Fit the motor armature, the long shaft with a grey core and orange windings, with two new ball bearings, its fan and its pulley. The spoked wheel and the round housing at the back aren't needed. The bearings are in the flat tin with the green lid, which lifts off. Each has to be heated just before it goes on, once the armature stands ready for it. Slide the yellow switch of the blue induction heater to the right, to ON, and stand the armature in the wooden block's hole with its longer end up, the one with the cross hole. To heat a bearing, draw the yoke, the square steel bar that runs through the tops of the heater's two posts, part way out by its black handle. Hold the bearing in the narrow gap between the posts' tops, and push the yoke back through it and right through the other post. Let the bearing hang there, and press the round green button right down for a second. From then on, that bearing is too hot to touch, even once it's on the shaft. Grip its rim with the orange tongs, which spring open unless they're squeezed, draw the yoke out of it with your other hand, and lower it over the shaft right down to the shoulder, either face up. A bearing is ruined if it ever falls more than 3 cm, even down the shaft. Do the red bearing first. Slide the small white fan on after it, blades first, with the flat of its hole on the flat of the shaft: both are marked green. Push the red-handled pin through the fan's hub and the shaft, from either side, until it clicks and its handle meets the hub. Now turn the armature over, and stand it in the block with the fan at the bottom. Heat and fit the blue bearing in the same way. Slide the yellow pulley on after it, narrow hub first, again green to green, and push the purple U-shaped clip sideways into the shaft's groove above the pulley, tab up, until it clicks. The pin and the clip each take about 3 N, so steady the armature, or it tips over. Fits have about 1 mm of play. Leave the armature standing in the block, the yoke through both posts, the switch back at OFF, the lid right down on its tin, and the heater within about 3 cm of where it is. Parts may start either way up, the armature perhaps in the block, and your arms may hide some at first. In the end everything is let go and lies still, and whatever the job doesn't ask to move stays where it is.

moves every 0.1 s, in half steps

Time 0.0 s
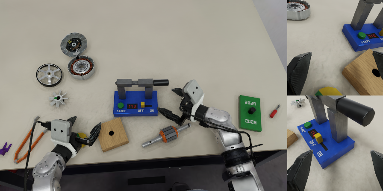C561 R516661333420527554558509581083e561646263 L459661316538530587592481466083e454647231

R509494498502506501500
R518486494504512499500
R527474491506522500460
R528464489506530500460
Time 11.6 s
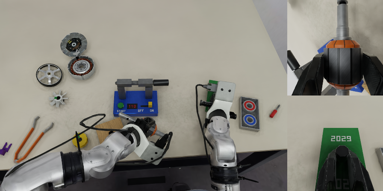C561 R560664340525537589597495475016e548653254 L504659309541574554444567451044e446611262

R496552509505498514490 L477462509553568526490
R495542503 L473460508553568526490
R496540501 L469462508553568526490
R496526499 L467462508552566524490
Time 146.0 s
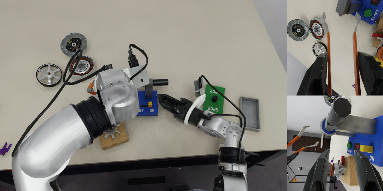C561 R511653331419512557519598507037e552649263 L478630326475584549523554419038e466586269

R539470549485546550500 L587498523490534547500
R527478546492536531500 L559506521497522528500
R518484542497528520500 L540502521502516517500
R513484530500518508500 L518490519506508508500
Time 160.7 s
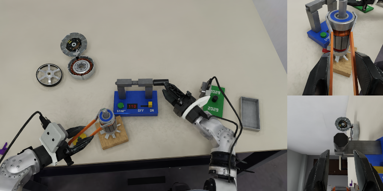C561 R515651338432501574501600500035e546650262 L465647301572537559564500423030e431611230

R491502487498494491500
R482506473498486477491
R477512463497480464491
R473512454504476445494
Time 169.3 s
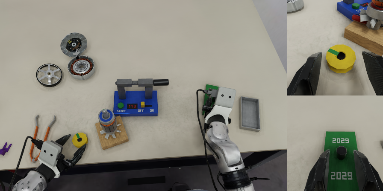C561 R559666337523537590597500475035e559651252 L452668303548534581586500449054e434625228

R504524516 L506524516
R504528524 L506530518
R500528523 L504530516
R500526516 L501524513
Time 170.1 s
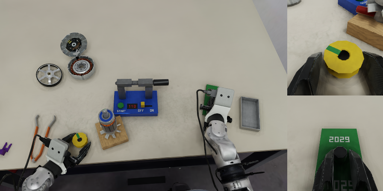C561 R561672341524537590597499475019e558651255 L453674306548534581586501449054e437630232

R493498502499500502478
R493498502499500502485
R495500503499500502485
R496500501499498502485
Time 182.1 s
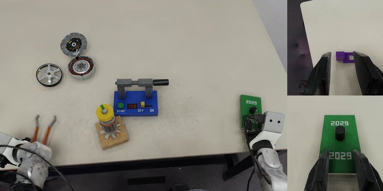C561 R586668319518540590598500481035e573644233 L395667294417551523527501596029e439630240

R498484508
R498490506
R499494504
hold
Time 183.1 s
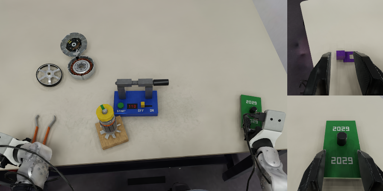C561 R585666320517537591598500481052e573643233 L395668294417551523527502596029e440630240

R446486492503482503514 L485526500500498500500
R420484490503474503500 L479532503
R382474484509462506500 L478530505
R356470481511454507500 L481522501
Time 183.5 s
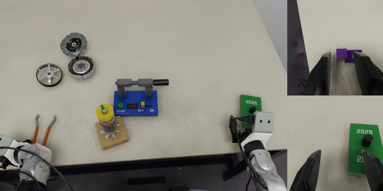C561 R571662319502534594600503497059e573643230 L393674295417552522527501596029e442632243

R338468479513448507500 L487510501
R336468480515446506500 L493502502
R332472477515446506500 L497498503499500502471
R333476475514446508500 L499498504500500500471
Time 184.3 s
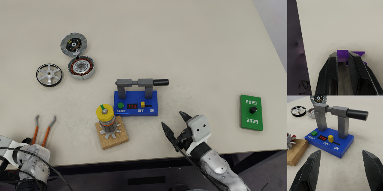C561 R515651313443514581582505557059e567648238 L392675295417551522527502596013e443632244

R330506468511446505500 L500500500
R331508467511446507500
R353512468509452504500
R376516470508458502500
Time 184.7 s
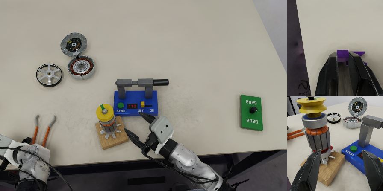C561 R489650310422505562562502578059e559652249 L392675295417551522527502596013e443632244

R413516475504470501500
R437512480504478501500
R465506485502488501500
R476500488502492501500
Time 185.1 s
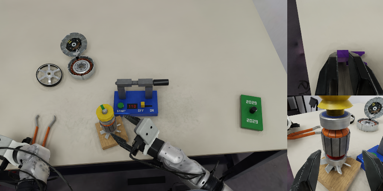C561 R481653308416504554554501584059e554652253 L392674295417551522527502596013e443632244

R487498488
R486498490
R488498491
R488498491
R491496494
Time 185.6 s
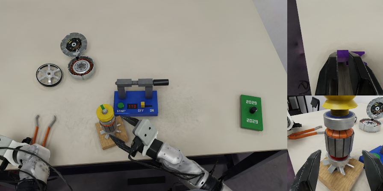C561 R480653307415504553553501585059e554652253 L392675295417551522527502596013e443632244

R495498497
R497498497
hold
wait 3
R491498504 L500488500
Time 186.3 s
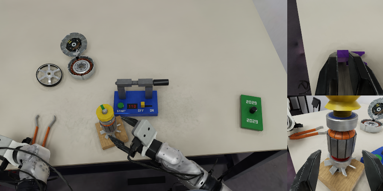C561 R479652307415504552552501585059e553652253 L392674295417551522527502596013e442632244

R483498510 L500476500
R470500519 L504466501502502501490
R465506524 L509464504502506499490
R465508522 L522458512506520500490
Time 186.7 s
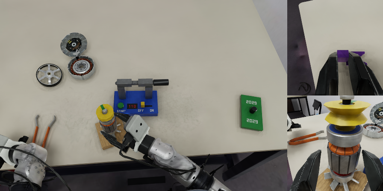C561 R474651310414502551551501586059e549652257 L392669295417550525529501596013e439630240

R473510518 L535454517510534501490
R487508511 L556444525515554504490
R496506507 L571434535520570503490
R501504504500500500460 L582426542522580504490
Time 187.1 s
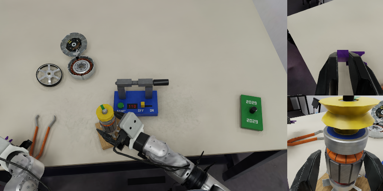C561 R471652311414504552552501586053e546651258 L399660297428546552558498582013e434624229

R499500502500500500460 L588422543522584504490
R499498502500500500460 L592424543519584505490
R500498500500500500460 L593424541519584507490
R500500500500500500460 L595426539514584508490
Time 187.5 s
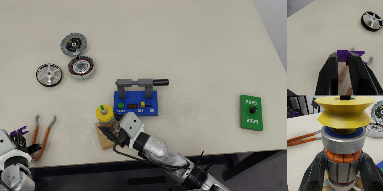C561 R471652312415504552552501585044e546651259 L415649303462538584590495543013e431614221

R500500500500500500460 L594428537512584511490
L598432536507584512490e499472496
L599440532503582513490e498486506
L601440532498580514490
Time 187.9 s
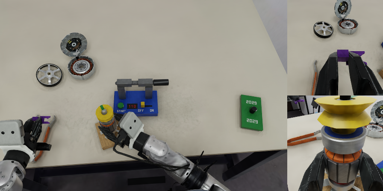C561 R471652312415504552552501585044e546651259 L433638309507534594600499492013e431608221

L603446533494580517490
L615460534485578517490
L622482530475574516490
L609500524470558513490
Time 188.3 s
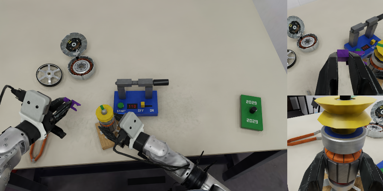C561 R471652312415504552552501585044e546651259 L457628316548540578583507445013e431609232

L593512522469544508490
L560518516476524504490
L538516512484514500490
L513508505492504498490
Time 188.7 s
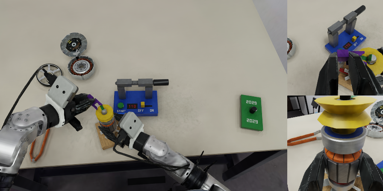C561 R471652312415504552552501585044e546651259 L468632318558552563573501431013e433609243

L507498506
L501490504
L501488504
L501488504
L503488505
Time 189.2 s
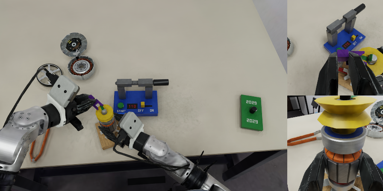C561 R471652312415504552552501585044e546651259 L468632318559552562573500431013e434609244

L501488504
L501490504
L501494502
hold
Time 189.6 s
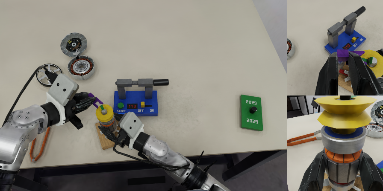C561 R471652312415504552552501585044e546651259 L468631319559551563573500432013e434610244

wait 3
L502506499
L503510497502500501490
L503514495
L503514495
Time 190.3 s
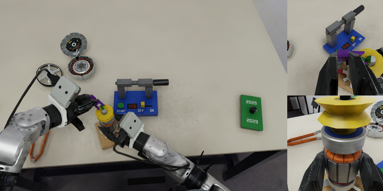C561 R471652312415504552552501585044e546651259 L469633318559551563572500431013e434610244

L501512496
L502512494504500501490
L501508496
hold
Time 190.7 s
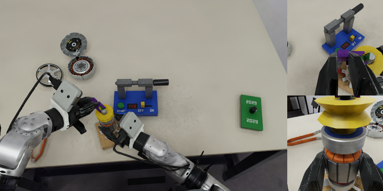C561 R471652312415504552552501585044e546651259 L470634317559550563572501431013e433611243

hold
hold
hold
hold
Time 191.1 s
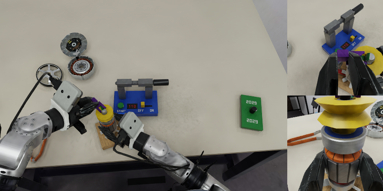C561 R471652312415504552552501585044e546651259 L470634317559550563572502431013e433611242

hold
L498504499
L501506498
L503506495
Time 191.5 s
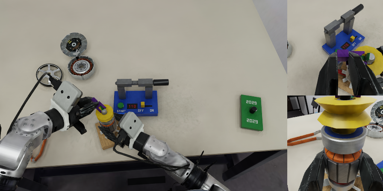C561 R471652312415504552552501585044e546651259 L470634317559549564572502431013e433612242

L506504491
L512504487
L517504484
L519504482
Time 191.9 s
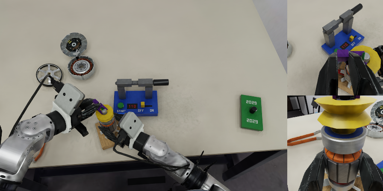C561 R471652312415504552552501585044e546651259 L471634316558549565573504432013e433611241

L519504482
L514504485
L514504487496504499490
L506504493
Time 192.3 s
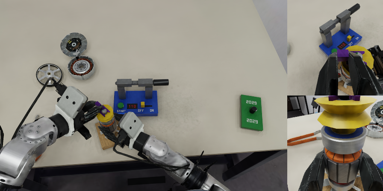C561 R471652312415504552552501585044e546651259 L472634314558550565573504432013e433611240

L503504497
L503504497
L503504497
L503504497
L503504497
L503504497
L503504497
L503504497
L503504497
L503504497
L503504497499502498514
L502502499499502498508
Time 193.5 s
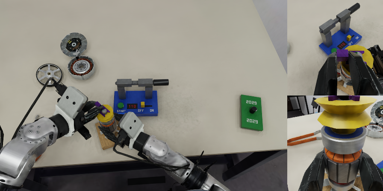C561 R471652312415504552552501586044e546651259 L472634314557550565573504432018e432611240

L502502499498502499505
L507500498
L506500500
L504500499
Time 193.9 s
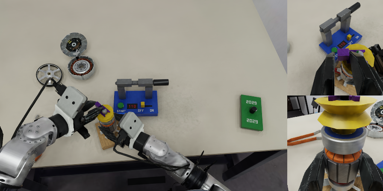C561 R471652312415504552552500586044e546651259 L472634314558550564573503432019e433611240

L504486499
L504474499
L502462499
L502452501
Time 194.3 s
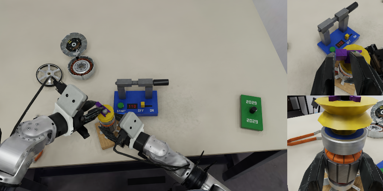C561 R471652312414504552552501586044e546651259 L473632313558553562572501431020e432610240

L494454498507498498531
L483460494509496498531
R500500500500500500516 L464456487510492501519
R500500500500500500516 L452454477510492503500
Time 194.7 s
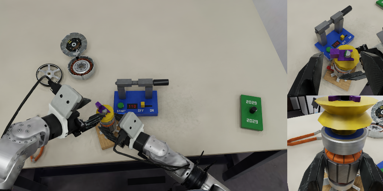C561 R471652312414504552552501586051e546651259 L471628309560552560571499430050e432607238

R500500500500500500514 L456456480510492503500
L466460487510494503500
L478470498510494501500
L482478508510492503500
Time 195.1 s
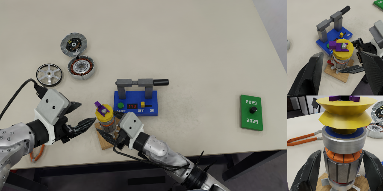C561 R471652312414504552552501586058e547651258 L468624305561552560571499429050e431604232

R510500494 L484482512508492502500
R520500489 L482482514508492502500
R544500474 L482484512508492502500
R561498462 L482484514510492503500
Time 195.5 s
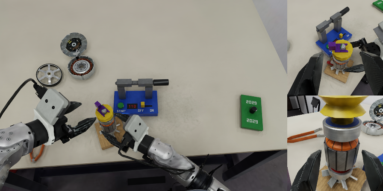C561 R476653309415505552552500585058e551652255 L468624305561551561571500429050e431603232

R570494454 L485488511507492504500
R570490454 L488492507503494503500
R553488464 L493498504
R538486475 L498498501
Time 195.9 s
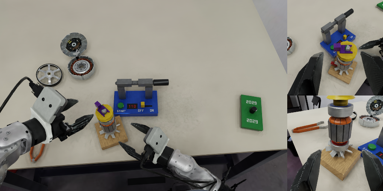C561 R487653302415505552552500585058e561651248 L466622306559550564573502431050e431603232

R520490489
R512494495
R505498497
R505502497
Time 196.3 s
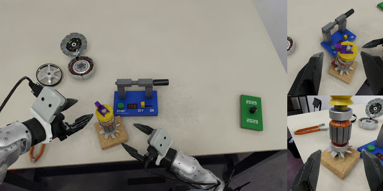C561 R488652301414503552552500586058e562651246 L466622306558550564573502432050e431603232

R505502497
R504502499
R502502499
hold
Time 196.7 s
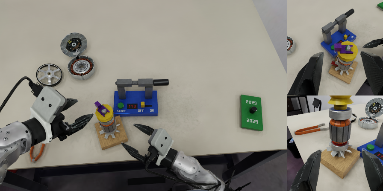C561 R489652301415503552552501585058e562651246 L466622306558550564573502432050e431603232

hold
hold
hold
L494508507501500498460
